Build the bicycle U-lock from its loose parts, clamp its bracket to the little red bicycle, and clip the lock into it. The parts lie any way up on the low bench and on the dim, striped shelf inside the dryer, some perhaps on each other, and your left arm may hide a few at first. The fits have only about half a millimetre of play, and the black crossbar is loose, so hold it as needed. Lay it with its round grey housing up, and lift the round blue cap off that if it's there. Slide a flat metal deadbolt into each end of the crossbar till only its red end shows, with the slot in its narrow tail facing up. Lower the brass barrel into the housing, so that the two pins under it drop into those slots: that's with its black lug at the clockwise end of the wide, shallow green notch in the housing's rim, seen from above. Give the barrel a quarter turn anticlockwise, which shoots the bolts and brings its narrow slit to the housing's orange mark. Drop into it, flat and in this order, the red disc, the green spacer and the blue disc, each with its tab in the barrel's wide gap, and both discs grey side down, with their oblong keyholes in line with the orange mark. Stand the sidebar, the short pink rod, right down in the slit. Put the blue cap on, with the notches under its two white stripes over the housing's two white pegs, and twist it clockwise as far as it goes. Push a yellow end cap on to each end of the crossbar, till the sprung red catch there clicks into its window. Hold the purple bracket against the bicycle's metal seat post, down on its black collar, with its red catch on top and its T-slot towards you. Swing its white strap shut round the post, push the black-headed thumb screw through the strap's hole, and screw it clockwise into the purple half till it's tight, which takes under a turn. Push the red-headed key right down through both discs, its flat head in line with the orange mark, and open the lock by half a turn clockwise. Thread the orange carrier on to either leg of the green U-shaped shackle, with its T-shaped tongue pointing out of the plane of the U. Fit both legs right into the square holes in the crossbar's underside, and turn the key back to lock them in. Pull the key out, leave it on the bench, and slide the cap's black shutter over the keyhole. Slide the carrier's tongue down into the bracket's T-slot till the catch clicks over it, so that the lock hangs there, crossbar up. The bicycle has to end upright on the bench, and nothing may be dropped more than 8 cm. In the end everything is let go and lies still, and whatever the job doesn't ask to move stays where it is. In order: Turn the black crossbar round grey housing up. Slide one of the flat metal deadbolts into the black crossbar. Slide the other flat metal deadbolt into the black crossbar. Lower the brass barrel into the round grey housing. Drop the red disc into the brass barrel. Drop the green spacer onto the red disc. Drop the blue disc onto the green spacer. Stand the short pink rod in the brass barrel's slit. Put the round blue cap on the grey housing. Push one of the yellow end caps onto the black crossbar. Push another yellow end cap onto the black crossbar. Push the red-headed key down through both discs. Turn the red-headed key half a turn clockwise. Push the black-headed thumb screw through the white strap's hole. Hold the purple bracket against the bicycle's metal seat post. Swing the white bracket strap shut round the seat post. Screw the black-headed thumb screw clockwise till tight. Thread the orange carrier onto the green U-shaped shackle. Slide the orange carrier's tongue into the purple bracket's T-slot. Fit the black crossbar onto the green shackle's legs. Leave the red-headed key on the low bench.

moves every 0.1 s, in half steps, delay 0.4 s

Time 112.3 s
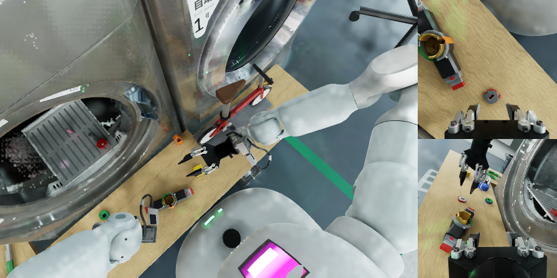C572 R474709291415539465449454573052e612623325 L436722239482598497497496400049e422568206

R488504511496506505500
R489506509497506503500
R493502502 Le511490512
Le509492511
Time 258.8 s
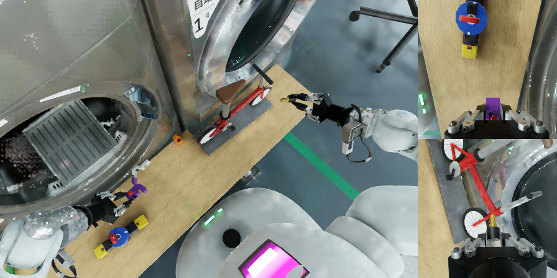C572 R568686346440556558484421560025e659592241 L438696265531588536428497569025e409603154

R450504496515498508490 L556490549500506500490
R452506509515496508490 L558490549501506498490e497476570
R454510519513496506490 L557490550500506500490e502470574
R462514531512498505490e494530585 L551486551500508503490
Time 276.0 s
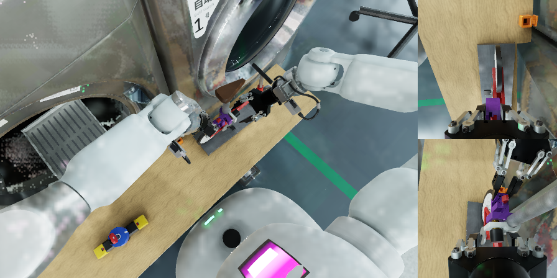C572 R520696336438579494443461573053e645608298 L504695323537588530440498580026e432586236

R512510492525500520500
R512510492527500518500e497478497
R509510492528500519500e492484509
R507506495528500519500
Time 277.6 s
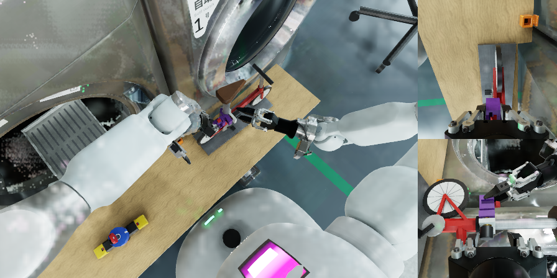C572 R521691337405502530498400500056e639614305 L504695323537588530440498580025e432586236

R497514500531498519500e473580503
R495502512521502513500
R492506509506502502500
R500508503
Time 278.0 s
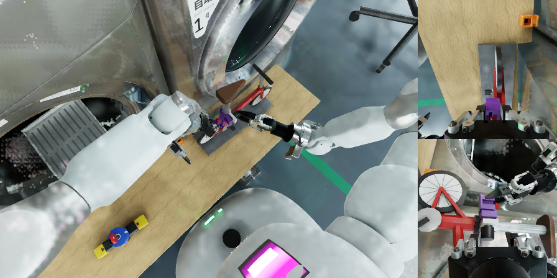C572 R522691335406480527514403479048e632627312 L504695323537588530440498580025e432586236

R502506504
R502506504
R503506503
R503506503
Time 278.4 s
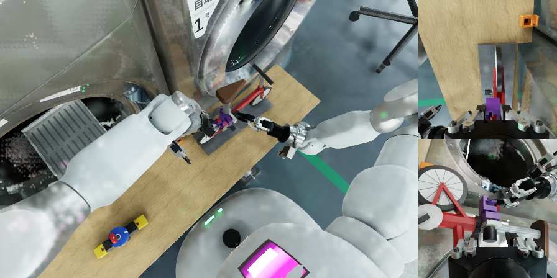C572 R521691335408470524521408468047e629635312 L504695323537588530440498580025e432586236

R503504503
hold
hold
hold
R500500500500500500463
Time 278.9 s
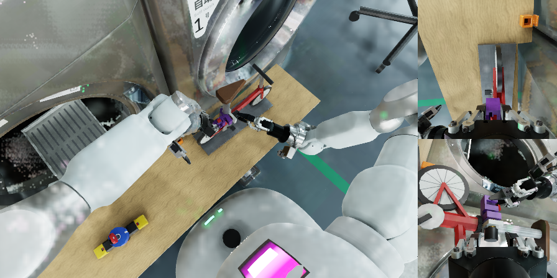C572 R521692336408471525521408468047e629635312 L504695323537588530440498580025e432586236

R500500500500500500463
R500500500500500500473
R500500500500500500484
R500500500500500500484
R500500500500500500484
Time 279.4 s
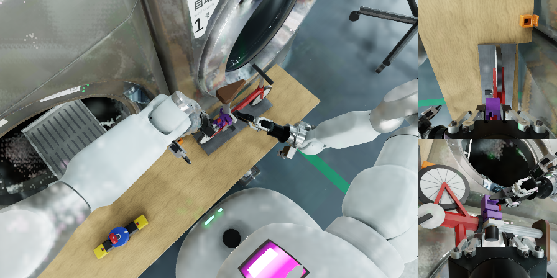C572 R521692336408471525521407468031e629635312 L504695323537588530440498580025e432586236

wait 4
R500500500487498491490
R497500500473496482490
R500500500469498478490
R500500497469498478490
R500498497469500478490
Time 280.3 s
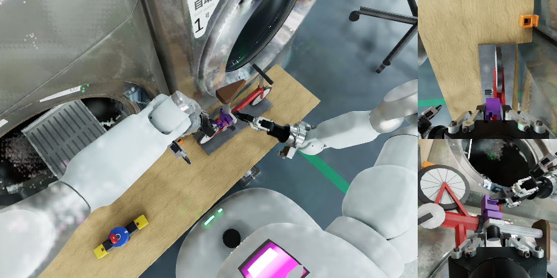C572 R521692336407472525520407470026e630634312 L504695323537588530440498580025e432586236

R500498497469500478490
R501498496469500478490
R501498496470500476490
R501498496470500476490
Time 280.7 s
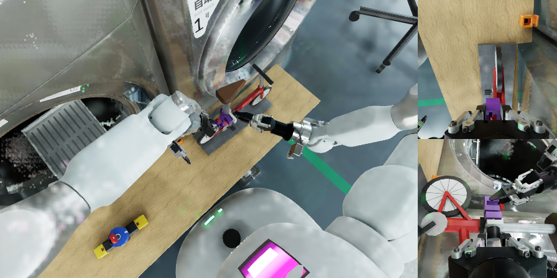C572 R520693336404493527505400492025e636622309 L504695323537588530440498580025e432586236

R501498496470500476490
R501496496470500476490
R501496496470500476490
R500496497472500478490e504456480
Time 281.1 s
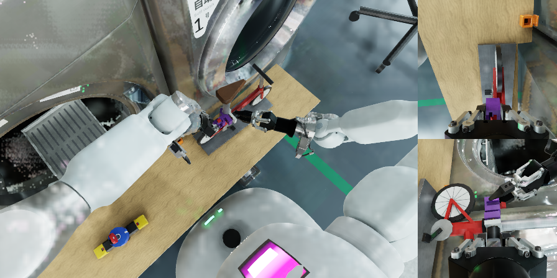C572 R520694336405515526488402515025e642609302 L504695323537588530440498580025e432586236

R500496497472500478490e502462486
R498496499472498478490
R500496497472500478490
R498496499472500478490
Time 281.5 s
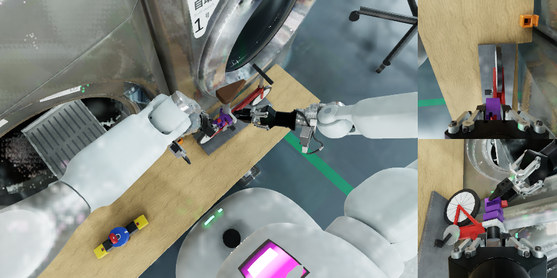C572 R520695336409537521473412538025e646600296 L504695323537588530440498580025e432586236

R498496499472498478490
R500498500472498478490
R500498500472498478490
R499498502472500478490
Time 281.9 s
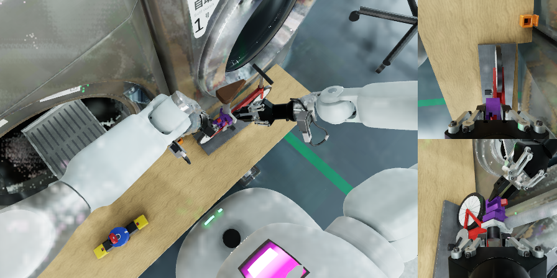C572 R521696336417555511460429557025e646596293 L504695323537588530440498580025e432586236

R499498502472500478490
R499500502472498478490
R499500502472498478490
R499500502484500488490
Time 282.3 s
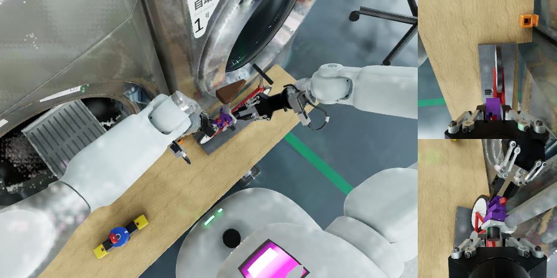C572 R521696335428569496449451571025e646600295 L504695323537588530440498580025e432586236

hold
hold
hold
R499500502500500500522
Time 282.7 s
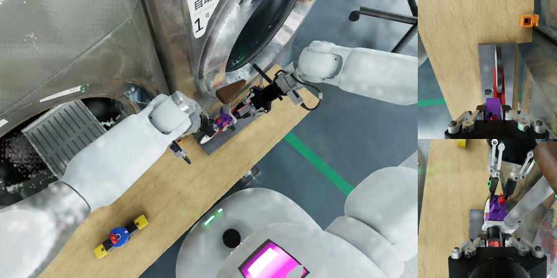C572 R521696334439577482443474578025e643608301 L504695323537588530440498580025e432586236

R499500502500500500522
R498500499500500500518
R498500499500500500507
hold
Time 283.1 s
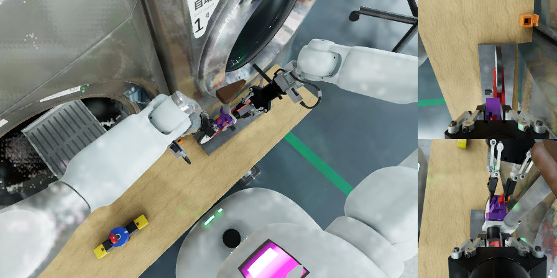C572 R521696334439577481443475578025e642609302 L504695323537588530440498580025e432586236

hold
hold
hold
R502498501515498508509
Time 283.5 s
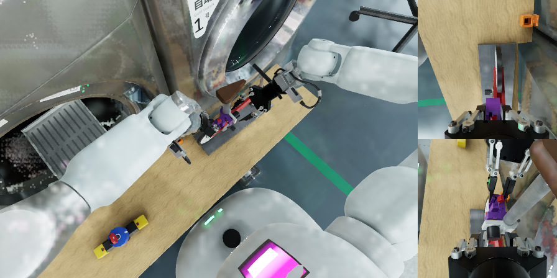C572 R521697335440577481444475579046e642608301 L504695323537588530440498580025e432586236

R505498504528498517509
R515502498531498516507
R517504496529500515500
R514504493529500518500
R514506493528498519500
R512508492527498518500
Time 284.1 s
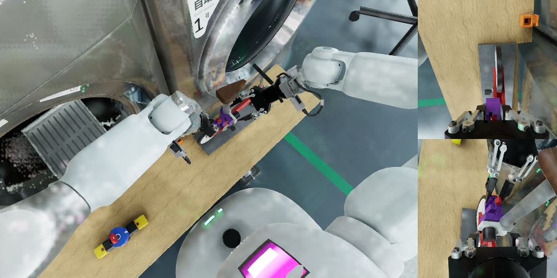C572 R520695336433573491446459573054e644604298 L504695323537588530440498580025e432586236

R508506494528500519500
R508506491527500521500
R509508489525500520500e491494513
R507510492527500518500e487504521
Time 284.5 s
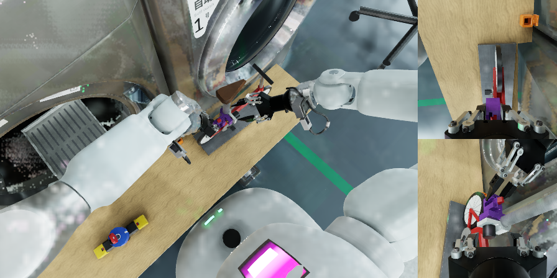C572 R521694337423564505452438562056e647596293 L504695323537588530440498580025e432586236

R501506496528498519500
R504508498528500522500
R507512498527500521500
R504514495527500521500
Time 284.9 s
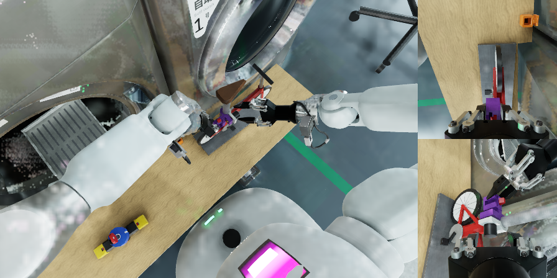C572 R521694337413546519465417543056e645595294 L504695323537588530440498580025e432586236

R503512500528500519500
R503514497528498519500
R503510500530500521500
R501514498528500519490
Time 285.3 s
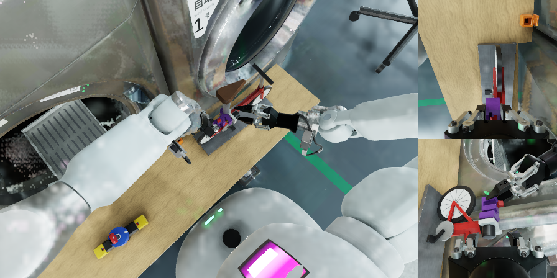C572 R521692337408528526478406525056e644600298 L504695323537588530440498580025e432586236

R498514496528498519490
R497512497530498521493
R497512497530500521500
R498512499516500512500
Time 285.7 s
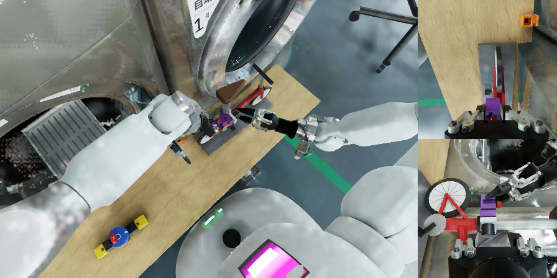C572 R521691337405503530497400500055e640614305 L504695323537588530440498580025e432586236

R500512500e500520494
R502506501e507504492
R499498507
R499498504
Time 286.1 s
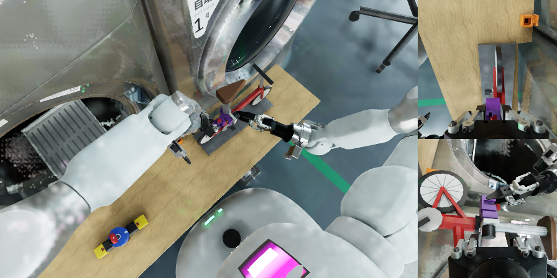C572 R521691336406482528512403479047e635627308 L504695323537588530440498580025e432586236

hold
hold
R502502501498500499463
R502502501498500499463
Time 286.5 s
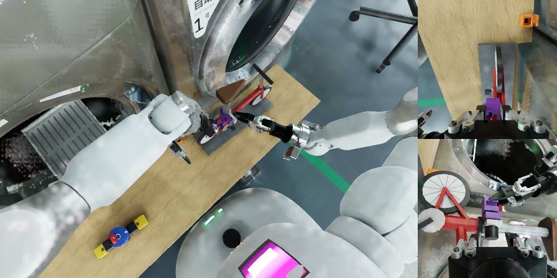C572 R521692336406482527512403478047e635630308 L504695323537588530440498580025e432586236

R502500501500500500473
R500498500500500500485
R500498500500500500485
R500498500500500500485
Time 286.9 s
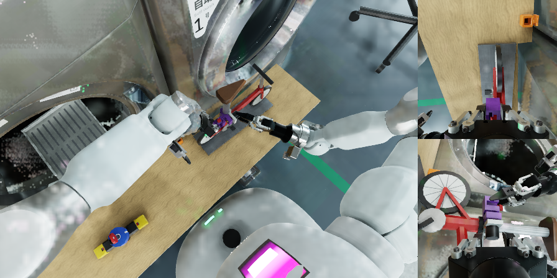C572 R521692336405482527512403479031e635629308 L504695323537588530440498580025e432586236

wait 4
R501500498487502491490
R500500497473506482490
R500498497467506479490
R498500496467504479490
R498498496469502478490
R500498497470502476490
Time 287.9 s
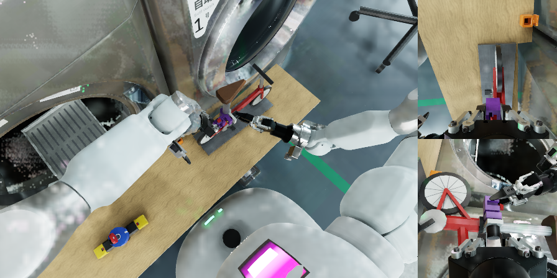C572 R521693336405488530507401485025e637625307 L504695323537588530440498580025e432586236

R501498496470502476490
R500498494469500478490
R500498497469500478490
R500498497470500476490
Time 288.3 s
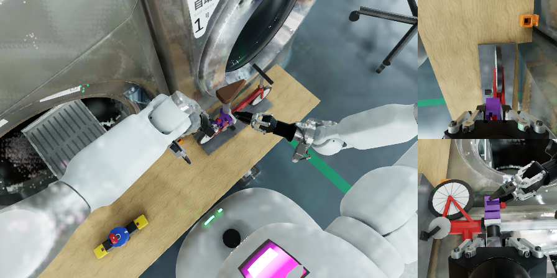C572 R521694336406511533491401509025e640611304 L504695323537588530440498580025e432586236

R500496497472500478490
R500496497472500478490e498452485
R500498497470498476490e495460488
R500496497470498476490
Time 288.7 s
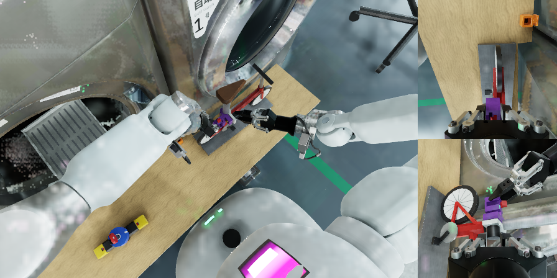C572 R521694336410531529478407529025e643599299 L504695323537588530440498580025e432586236

R500496497472500478490
R498496499472498478490
R498498499472498478490
R497498500470498479490
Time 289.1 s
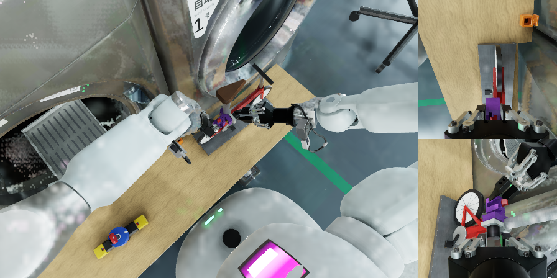C572 R521695335418554518462424552025e643590295 L504695323537588530440498580025e432586236

R497498500469500478490
R497498500469500478490
R494500500470500479490
R494500500469500478490
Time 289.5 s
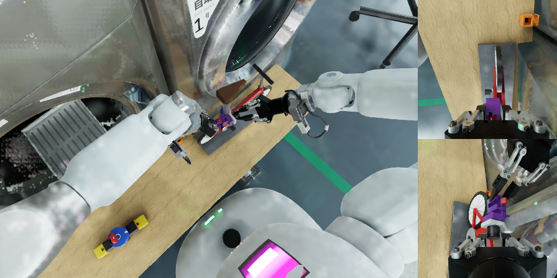C572 R521696335429570505450445567025e644591295 L505695323538588530440498580025e432586236

R494500500481500488490
R494500500493500499490
hold
hold
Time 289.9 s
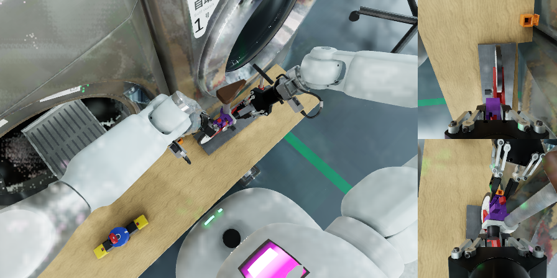C572 R522696334441580488443470577024e643601300 L505695323538588530440498580025e432586236

hold
hold
hold
hold
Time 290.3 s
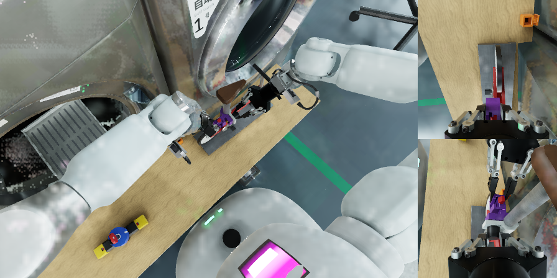C572 R522696334444581484442476578024e642607302 L505695323538588530440498580025e432586236

hold
R498500499502500501519
R498500499502500501519
R500500497500500500515
R504502498498500499505
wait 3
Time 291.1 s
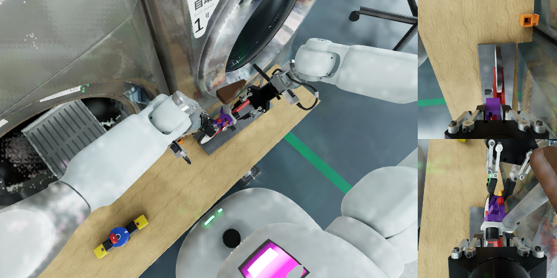C572 R521696334443581484443476578039e642608302 L505695323537588530440498580025e432586236

R505502504511498509515
R508502507521496521515
R517506499523496520510
R518508497524498518500
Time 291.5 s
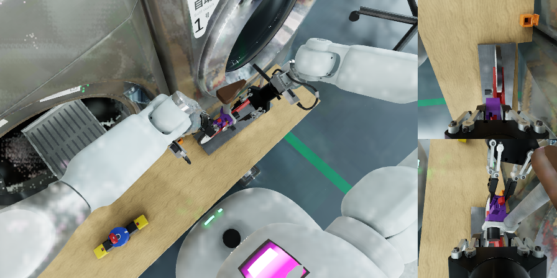C572 R521696334444581483443476578041e642606302 L505695323537588530440498580025e432586236

R514508493524498518500
R514510491524500515500
R508508491525500517500
R506506487524498518500
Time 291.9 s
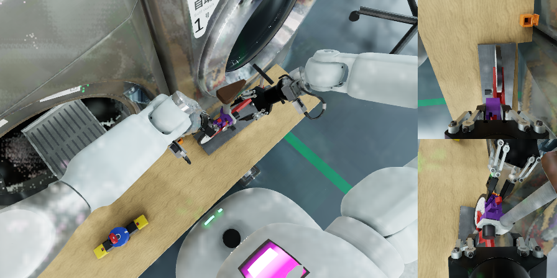C572 R521695337432573494447455572055e643597298 L505695323537588530440498580025e432586236

R506508487524498518500
R506508490524500518500
R504508490524500518500e491506516
R502510491524500518500e490516520
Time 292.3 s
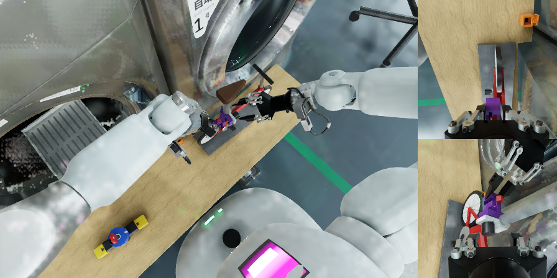C572 R521694338422562508455434560055e643590295 L505695323537588530440498580025e432586236

R498506493525498520500
R501508496525500520500
R500510494524500518500
R498512490524500518500
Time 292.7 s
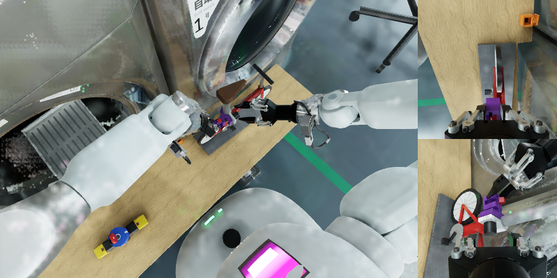C572 R522694337414549518464419547055e642589296 L505695323537588530440498580025e432586236

R495510493525500520491
R495510490525500520491
R495510493513500509493
R497512495
